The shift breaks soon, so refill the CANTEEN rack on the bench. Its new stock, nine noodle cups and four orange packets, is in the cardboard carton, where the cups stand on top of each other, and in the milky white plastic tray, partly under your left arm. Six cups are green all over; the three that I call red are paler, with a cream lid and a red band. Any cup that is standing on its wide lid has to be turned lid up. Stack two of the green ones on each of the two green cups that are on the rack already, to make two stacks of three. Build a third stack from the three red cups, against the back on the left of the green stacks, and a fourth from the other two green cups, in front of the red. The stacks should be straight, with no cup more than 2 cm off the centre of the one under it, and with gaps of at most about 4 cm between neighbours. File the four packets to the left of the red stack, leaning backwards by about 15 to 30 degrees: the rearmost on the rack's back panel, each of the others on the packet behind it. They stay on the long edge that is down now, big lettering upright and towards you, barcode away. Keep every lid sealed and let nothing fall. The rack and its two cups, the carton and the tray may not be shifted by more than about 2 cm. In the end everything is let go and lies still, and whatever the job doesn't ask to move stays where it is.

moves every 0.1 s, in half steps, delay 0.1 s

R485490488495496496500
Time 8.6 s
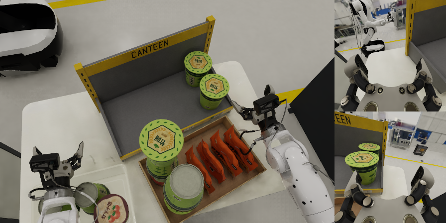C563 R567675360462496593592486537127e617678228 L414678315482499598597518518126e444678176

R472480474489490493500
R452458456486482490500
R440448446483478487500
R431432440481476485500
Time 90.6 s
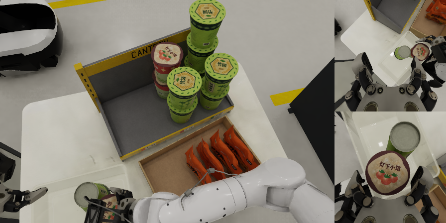C563 R453698263430571509511499599125e573659278 L416653281538571559584500446103e403626168

R496508501
hold
hold
hold
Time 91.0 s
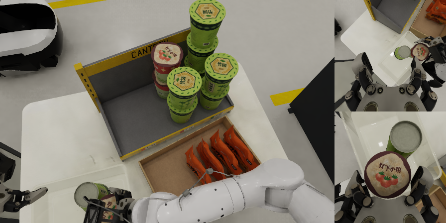C563 R453699263430571509511499599125e573659278 L416653281538571559584500446103e403626168

R500500500500500500460
R500500500500500500460
R500500500500500500460
R500500500500500500460
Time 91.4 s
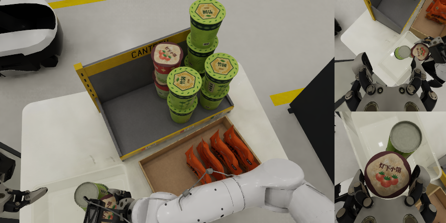C563 R453699263430571509511499599114e573659278 L416653281538571559584500446103e403626168

R500500500500500500460
R500486500
R500470500
R498432499
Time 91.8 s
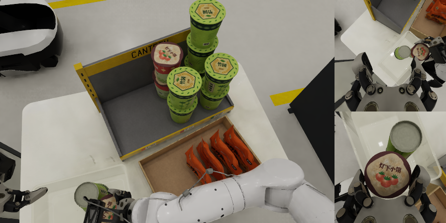C563 R453698263431572508511499599114e572658279 L416653281538571559584500446103e403626168

R496402501
R496382501
R498378501
R501376525501506504490 L505510497500498500500
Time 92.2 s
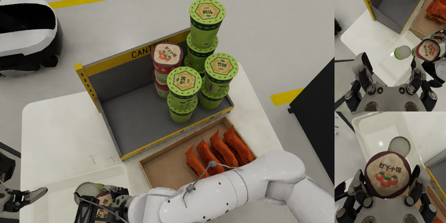C563 R453681263431572508511499599114e570652282 L416653281538571559584500446103e403626167

R508378548501510504490e493454525 L510520494500496500500
R517392575501516504490 L521534491498492499500
R523402591499518504490 L528542489498490499500
R528416603499522504490 L533550486500492500500
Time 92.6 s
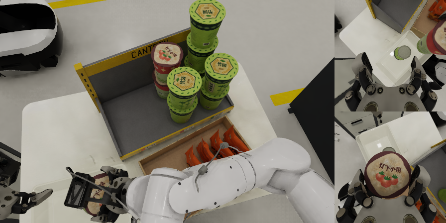C563 R456657276431571514520500598114e569642288 L418658280534572561587500451103e406632165

R528422609501524504490 L535554485500490500500
R530430610501524502490e533438530 L538556483499490498500
R532432612501524502490e536432528 L538554483499490498500
R534436617501524502490 L535556485498490499500
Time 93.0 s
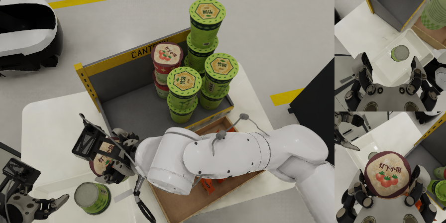C563 R462643297433570525536500593114e574633292 L424669277529572564591500459103e411640159

R535442615499524504490 L537556485500490500500
R539444616499526502490 L538556483501490498500
R539446614499526502490e524444513 L538556481499490498500
R539448614499526502490e522442510 L533550484498490499500
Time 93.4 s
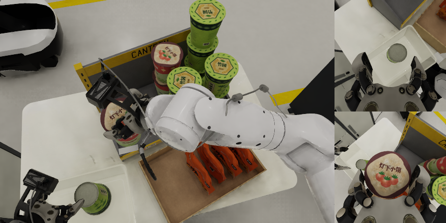C563 R468634317437570534550502587114e578626295 L430678275524571566594500466103e416645155

R544450620502528501490 L531544486498492499500
R545458616500528500490 L523532490499494498500
R547458616500528500490 L517526492
R550462615500528500490 L509514496
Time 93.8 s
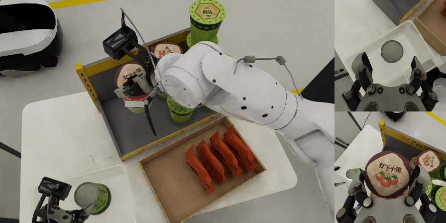C563 R478625344446570547567502574114e580615296 L435686273520571567596500471103e420647152

R550466613500530500490e496454499 L505506497
R551474611500530500490e490454497
R556478613501530498490
R554490600501528496490
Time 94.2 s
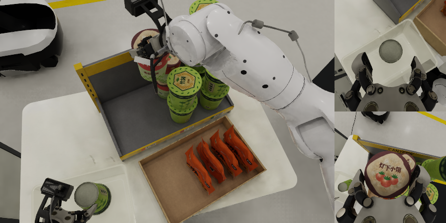C563 R488620367458571557581502559114e578608296 L436687273521572567596499471103e420648151

R549494586501524496490
R535498561501516498490
R527498545501514498490
R513498522500506500490
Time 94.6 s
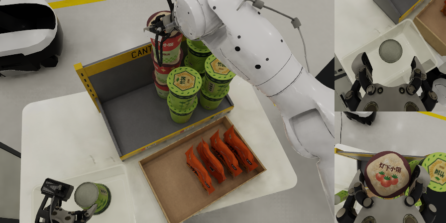C563 R496620380467571562588500548114e574605295 L436687273521572567596499471103e420648151

R502494507
R500494500
R502494501
R500494500
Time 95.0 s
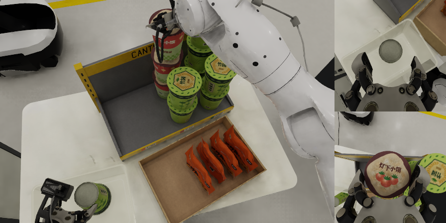C563 R497620382468571562588500547114e573604295 L436687273521572567596499471103e420648151

R500494500
R500496500
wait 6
R496524507 L504514509
R492546514 L507528519
R495546511 L505522514499498502500
R499524504 L504524516
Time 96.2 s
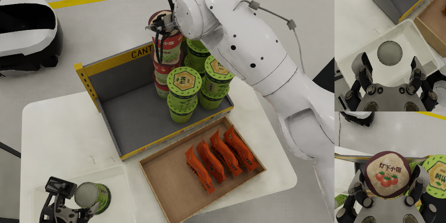C563 R496624383467571562589500547114e573606295 L437690275520572567596499472103e419648153

R500506500 L505526520
R500504500 L505528518
R498504499 L502522515
R500506500 L501518513
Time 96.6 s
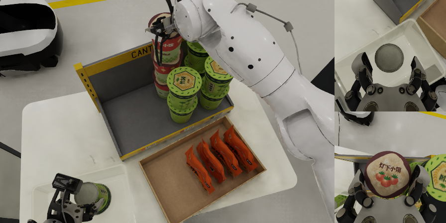C563 R496626384467571562588500547114e572607295 L438695278520572567596500472103e418649156

R500506500 L499514510
L499512510
L499512510
L498512508
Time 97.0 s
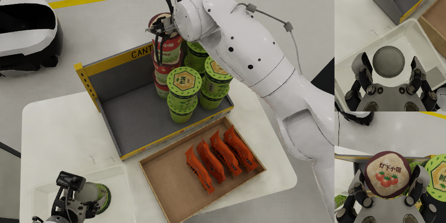C563 R496626384467571562588500547114e572607295 L439698280520572567596500472103e417650158

L498512508
L498508506
L497502503
hold
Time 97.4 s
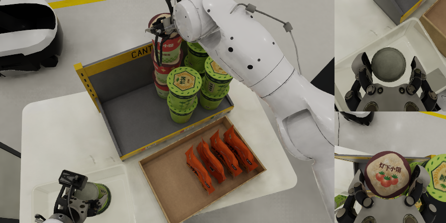C563 R496626384467571562588500547114e572607295 L439700281520572567596500472103e417651160

hold
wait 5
R500500500501502498514 L500500500500500500460
R500500500501502498513 L500500500500500500460
R500498500500500500511 L500500500500500500460
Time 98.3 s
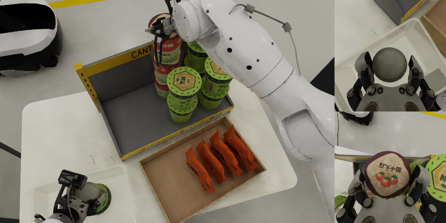C563 R496626384468571563589499546123e572607295 L439700281519572567596500472083e417651160

L500500500500500500460
L500500500500500500460
L500500500500500500460
hold
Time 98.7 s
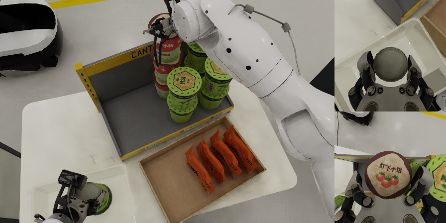C563 R495626384468571563589499546125e572607295 L439700281519572567596500472083e417651160

R504486493 L500484500
R508474486 L500468500
R512450472501498504500 L501430502
R516434463499498510500 L502404501
R516438455495498526500 L501382504503502497490
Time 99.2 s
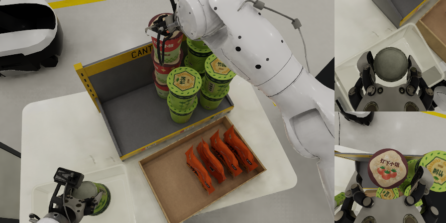C563 R499618379466571562589503546125e578607295 L439689281520572566596499473083e415649161

R512454449491496539500 L501376504504500493490
R513478445490494545500 L507384512511498476490
R512488441492496545500 L516396517513498460490
R511498437492496545500 L520414524513496452490
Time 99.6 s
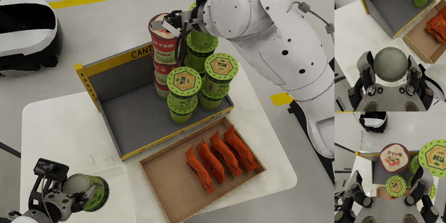C563 R501611369447563557584529546125e591613296 L441668282530567568595486472083e413648163

R508504432492494545500 L527420532513494452490e514536526
R511512430490496545500 L536430537514496450490e514540533
R511514428490496545500 L543434541514498450490
R509520428490496545500 L546440544512496449490
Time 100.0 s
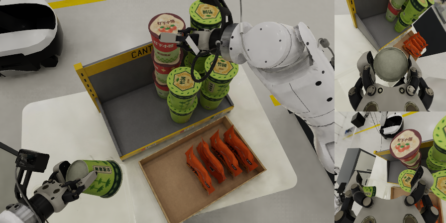C563 R503612354425543551565560545125e603635290 L449651289550543575583452472083e416655169

R511524428490496545500 L552442545512496449490
R512528426490496545500 L555448548514498450490
R510528426490498545500 L555450548513498452490
R508532424490498545500 L557452551512498449490
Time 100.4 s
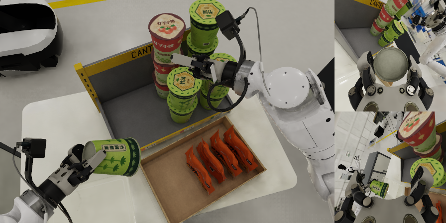C563 R506617340414520547541581541125e607658276 L459640299558516580562428469083e422664177

R508532424490496545500 L559452549512498449490
R510534426490496545500 L559452551512498449490
R512532426488498544500 L559450551512500449490
R510530434490498539500 L552454545510500455490
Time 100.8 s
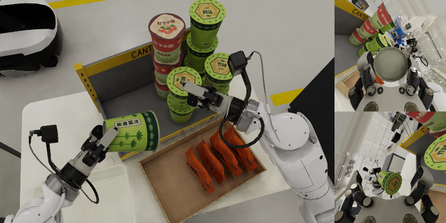C563 R508623325411494544512592537125e606675254 L470630310557487581533413463083e433674187

R508526440491498535500 L545460539509498459490
R508522456493498525500 L533470530506498469490
R505518468493498519500 L529480522504500478490
R504506486495500509500 L514488510503500490490
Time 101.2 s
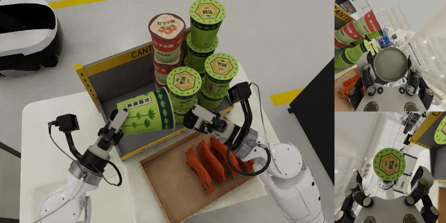C563 R509627315413478543493594533125e604682236 L477624316551471581513410459083e443679195

R501502496 L506494502
hold
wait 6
R484494506
R469490514
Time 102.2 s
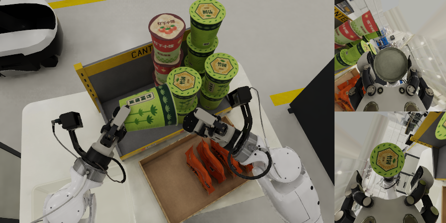C563 R509627315413478544492595532125e603682234 L477623316551470581512410459083e445680196

R460490516
R465492515
R472492513
R477496510
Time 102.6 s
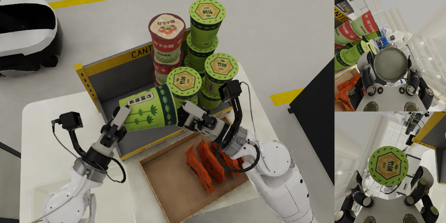C563 R502624318413478544492594532125e598682240 L477623316551470581512410459083e445680196

R479498509
R483498508
R486498507
R486500507
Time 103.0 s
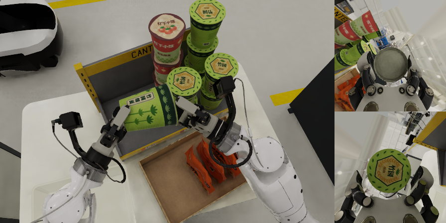C563 R499623320413478544492594532125e595682243 L477623316551470581512410459083e445680196

R484500506
R486500507
R493500504
R497502503
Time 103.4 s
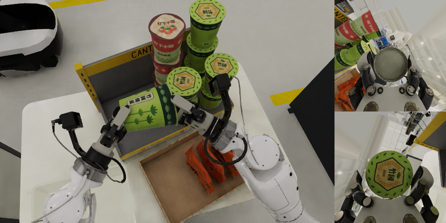C563 R496623321413478544492594532125e593682244 L477623316551470581512410459083e445680196

hold
hold
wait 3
R498502499502500501460
R498502499502500501460
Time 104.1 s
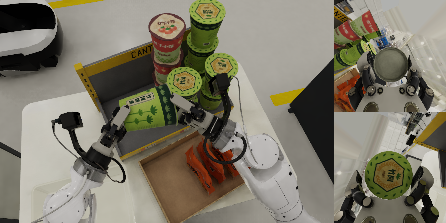C563 R496623321413478544492594532120e593682245 L477623316551470581512410459083e445680196

R501500498500500500460
R501500498500500500460
R501500498500500500460
hold
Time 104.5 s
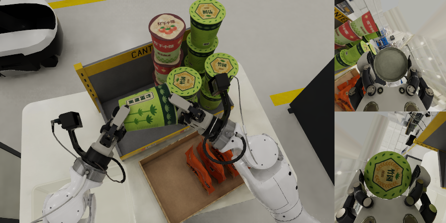C563 R496623321413478544492594532115e593682244 L477623316551470580512410459083e445680196

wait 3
L500500500500500500522
L500500500500500500522
L500500500500500500518
hold
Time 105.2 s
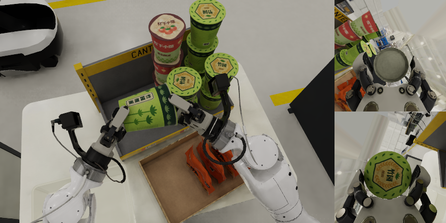C563 R496623321413478544492594532115e593682244 L477623316551470580512410459103e445680196

hold
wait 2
R509500513 L485504488
R520500526 L469508477
R535500547505500489490 L459514468488502507500
